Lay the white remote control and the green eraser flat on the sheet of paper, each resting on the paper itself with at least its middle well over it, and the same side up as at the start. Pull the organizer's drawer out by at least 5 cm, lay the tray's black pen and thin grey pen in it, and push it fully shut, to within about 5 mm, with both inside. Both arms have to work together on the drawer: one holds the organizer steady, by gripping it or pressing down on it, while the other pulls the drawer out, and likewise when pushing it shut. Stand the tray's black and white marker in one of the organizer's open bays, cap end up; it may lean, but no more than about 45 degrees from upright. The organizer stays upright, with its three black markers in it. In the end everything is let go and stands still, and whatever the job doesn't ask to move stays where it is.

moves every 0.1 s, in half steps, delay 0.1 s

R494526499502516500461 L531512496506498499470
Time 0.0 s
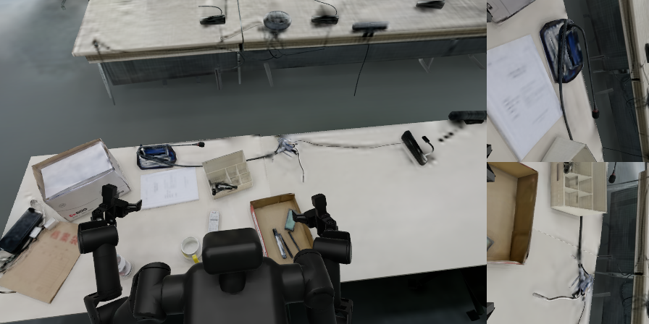C557 R562791386469558575593503536107e566782268 L376788398525558578595501468107e393776279

R488550498504530502461 L560524492510494497470
R473576490495540505470 L595540482515492494477
R473588488489548505490e453490462 L613544480519492492494
R467578490481538506500 L622552476515492492500
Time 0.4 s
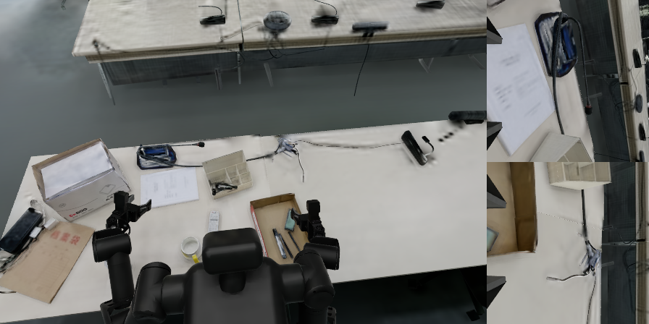C557 R560804386492558581600504507069e556783265 L392794396521547585597502475077e406782272

R479574487469534502500 L622552476513492494500
R478558497466530502500 L624552478505492495500
R484550502464528501500 L624554476495492495500e539492451
R491548505468524500500 L626548478486494498500e512492469
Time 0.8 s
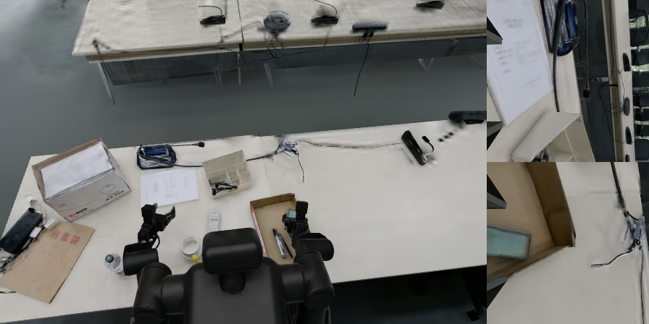C557 R556818383509577563598504482069e554786272 L416805392515543589599500484077e424786262

R496554503470522498500 L624552476478496501500
R498550504484512500500 L626546478467494502500
R497542506 L628544480462492501500
R500524498e547494492 L627532488461494503500e552524583
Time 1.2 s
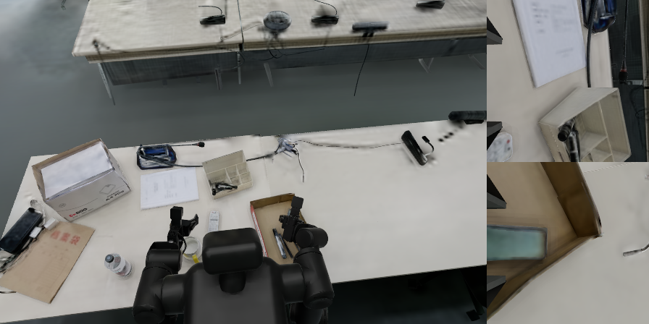C557 R555828384515584552596501472069e555788281 L439818385507564576600499491077e432787265

R499510496e547494498 L627536488457494503500e551520601
R502504498 L602536493465496504500
L581538496471498502500
Re532494502 L534542498484498502500
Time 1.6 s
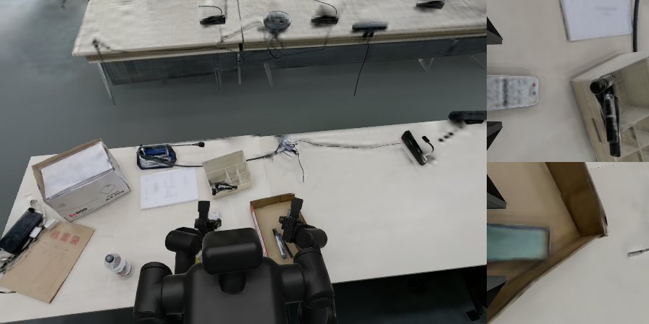C557 R555829384515585551596501472069e561787280 L461826382503583556600500495077e438790279

Re544492502 L507540505
R502504496 L500526500e466500502
L501510496e473500505
L496502501
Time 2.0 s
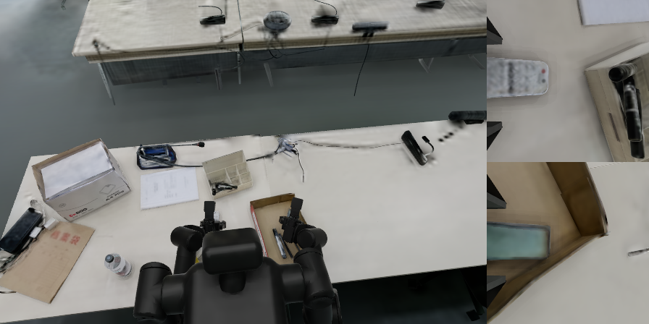C557 R555829383515585551596500472069e565786280 L462831382503584554600500496077e435790282

hold
hold
hold
hold
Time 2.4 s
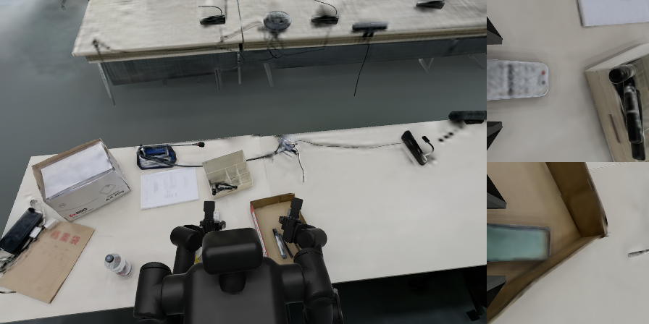C557 R555829383515585551596500472069e566786280 L462831383503584554600500496077e434790283

hold
hold
hold
R502516500 L496512498
R502532500498502500500 L493526495
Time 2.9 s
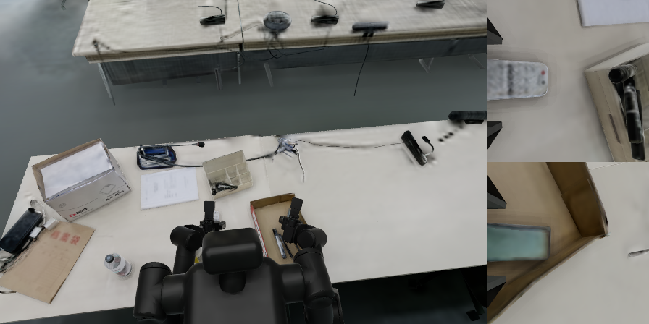C557 R555830384515584552596501472069e567786280 L462832383503584555600499496077e433790282

R500538498 L495536493
R498534500e534490498 L499536496e462496501
R500520500e534490500 L501520496e469498504
R502508496 L496508498
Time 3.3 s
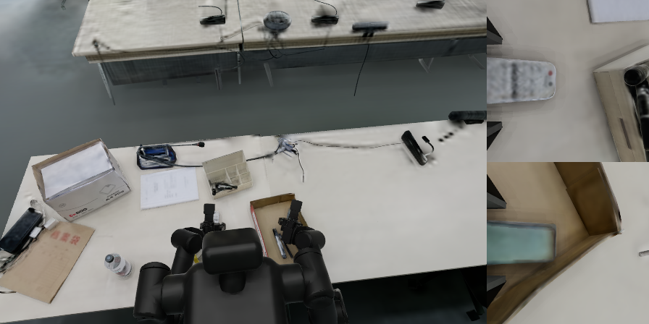C557 R556836384515585550596500471069e570785279 L461838382502584554600500496077e429790281

hold
hold
hold
hold
R500498502502502500460 L500500500500498500460
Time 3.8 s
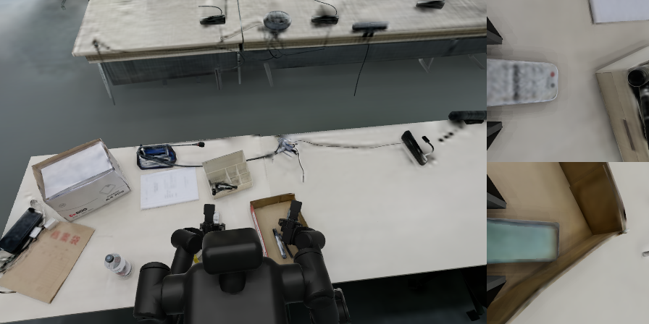C557 R556836384515585551596500471063e571784279 L461838382502584554600500496070e428790282

R500500500502502500460 L500500500500498500460
R498500500500500500460 L500500500500500500460
R498500500500500500460 L498500500500500500460
R500500500500500500460 L500500500500500500460
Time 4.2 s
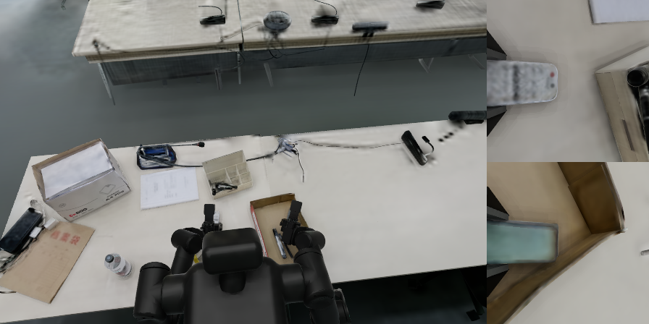C557 R556836383515585551596500471046e571784279 L462838382502584554600500496046e428790282

R500500500500500500460 L500500500500500500460
R488468500 L493472505
R476438501 L489444509500498500490
R446422513504494501490 L463446540502492498490
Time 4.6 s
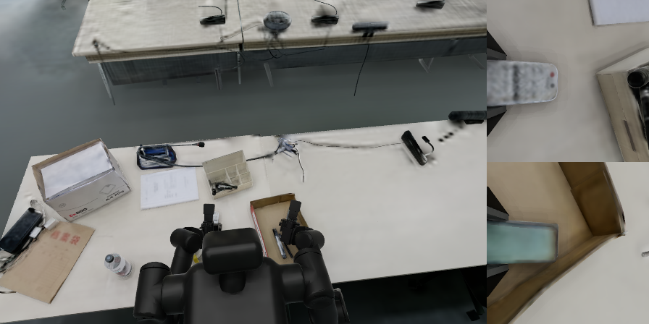C557 R553831383516585550596499471046e569785281 L460833382502585553600501496046e428790284

R425424517502490500490e484510544 L438466560502490498490e471496555
R396428521502484502490e482510560 L411484579502488500490e443488567
R388434526504482501490 L394494589502486502490
R372452524504480502490 L393494591502486502490
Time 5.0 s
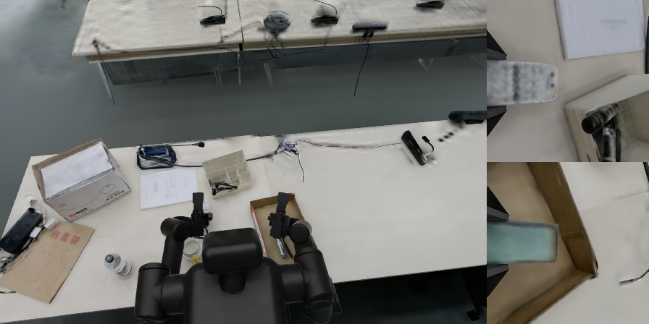C557 R535817386511585551598499480046e562788290 L444830396498584554600500504046e422788295

R364470523502480502490e455506565 L395492591502486500490
R362486522500478500490e446502560 L393492591502484500490e438464573
R358494522500478500490 L393492591502484502490e438456575
R360500522502480502490e454494561 L391494591499486504490
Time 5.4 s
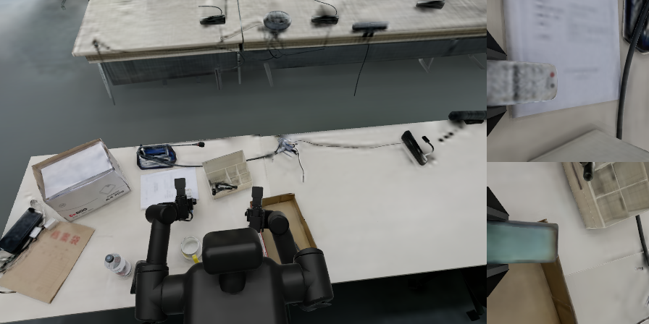C557 R507814390503585552600499494046e550788302 L422830414492584554599500515046e413782309

R362504520502480502490e471488569 L398494590500488500490
R372524520502478498490 L405496582502488500490
R374540520500480498490 L416500572500488502490
R391554514500484498490e485478569 L445514549500492500490
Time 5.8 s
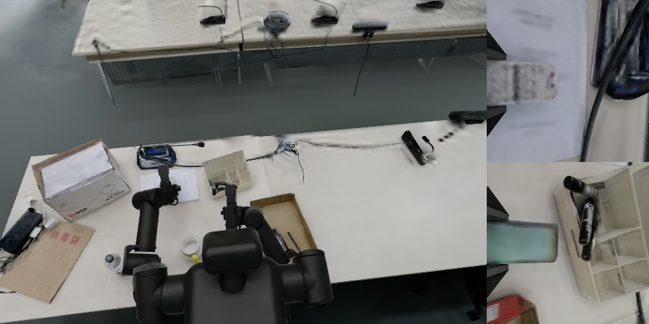C557 R476820394494585552600501509046e542786315 L402831432487584553597500524046e406773323

R405560516502484498490 L463524534
R440564512501488496490 L484534512
R461558507500494498490 L496532503
R483546504 L502520502
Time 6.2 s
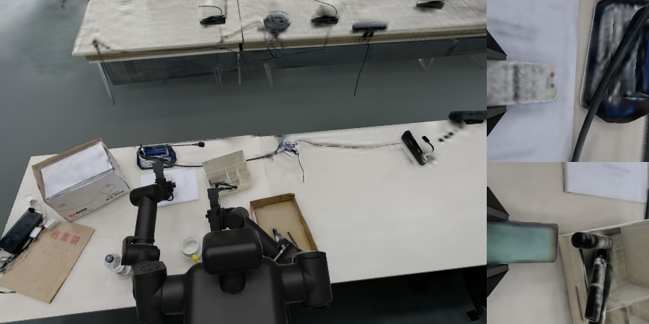C557 R464832396491585552599501516046e540783323 L398836434487584553597500525046e406769327

R496536501 L504510502
R502520502e517492524 L504500502500500500522
R502510502e520488529 L504500501500500500522
R507502507502498496520 L504500501500500500519
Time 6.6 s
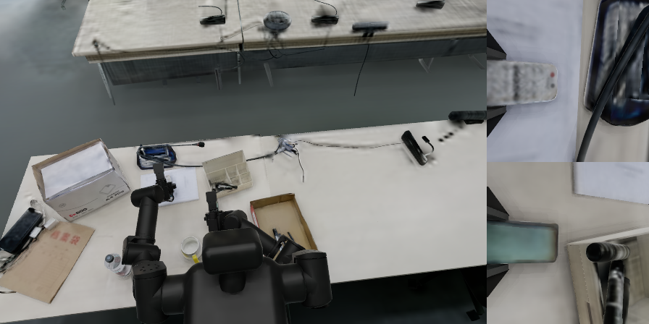C557 R463837396491585552599501516046e540782326 L398837434486584553597500525062e406769328

R502500502502498498520 L504500502500500500505
R502500502500500498518 L504498502
R504500502500500500505
hold
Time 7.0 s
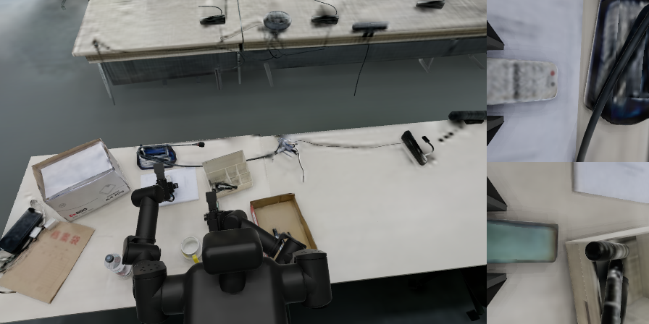C557 R464837396491585552599500517065e541781327 L398837434486584553597500525067e407769328

hold
hold
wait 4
R502466498 L502468498
R504432499 L504434497
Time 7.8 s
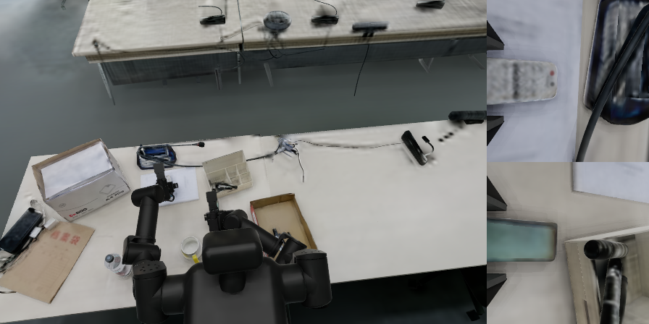C557 R464835395491585551599500517065e543781327 L399835434486584552597500525067e407770327

R530422490498500500467 L528422485506500501507
R555426477496498499467 L554432469510502501507
R586440463494496497478e583500495 L591456451512504502505
R601448453492496497494e609490500 L604466443516504502500
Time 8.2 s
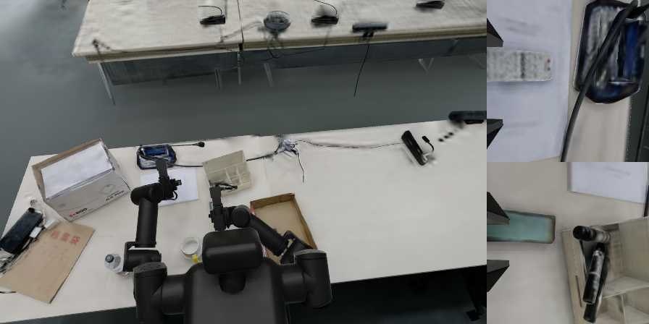C557 R474819390490587548598501519034e554780327 L409820429485581557597501525073e409776320

R615466450492496497500 L617486435514506500500
R616478448492494497500 L616498430510506501500
R624490445493494493500e638446490 L622506429494506499500
R622496443493494495500 L622508429482506496500
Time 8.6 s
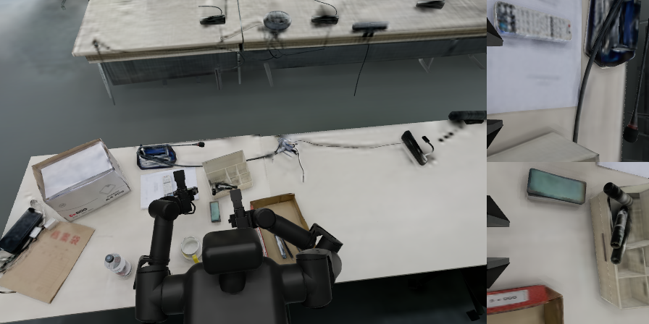C557 R498814379490591541598500522033e580772327 L433819415486578561598502521074e420785309

R621506439490494497500 L621510437477504491500e568510501
R621512441489496494500 L615520436473504492500e564504506
R618530443489496494500 L600536444474506495500
R614544442490496497500e592410445 L591544453479504493500
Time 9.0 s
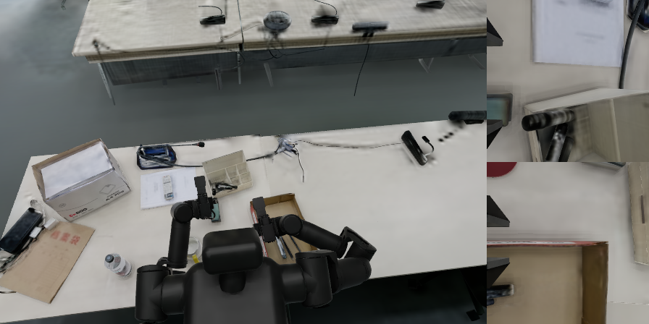C557 R522817367490594533596501526033e602759318 L457822402492588547598500517074e433787307

R603556449491496495500 L548550470486502498500
R589562455491496495500 L516550488e466500498
R550558472495498495500 L499530496e455498502
R522552489 L496512498
